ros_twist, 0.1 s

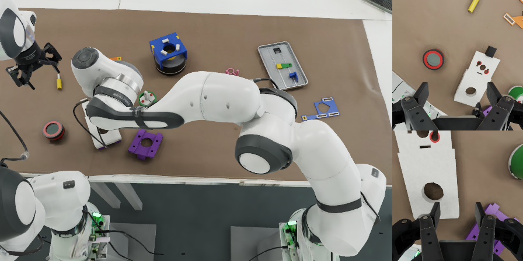R 320 295 93, 5 3 -100, 38 -93 -1, 54. L 366 478 246, 0 0 -100, 73 -69 0, 85. Camera -181 9 1031, 44 0 -90, 3 -100 2

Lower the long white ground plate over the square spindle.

right_twist: {linear: {x: -0.001, y: 0.013, z: -0.025}, angular: {x: 0.00, y: -0.01, z: 0.10}}
right_gripper: {position: 0.054}
left_twist: {linear: {x: 0.000, y: 0.000, z: 0.000}, angular: {x: 0.00, y: 0.00, z: 0.00}}
left_gripper: {position: 0.085}
